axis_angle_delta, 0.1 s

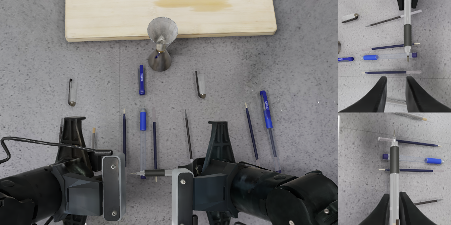R 265 -61 70, 30 47 -83, 94 1 34, 10. L 268 53 96, 35 -50 -79, -91 0 -40, 18. Camera 154 5 718, 30 -6 -95, -2 -100 6

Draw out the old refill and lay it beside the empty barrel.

right position: 0.0 -0.1 0.2; rotation: -0.15 -0.91 0.40 0.6; gripper: 0.0
left position: -0.2 -0.6 -2.2; rotation: 0.26 0.95 0.15 3.7; gripper: 1.9
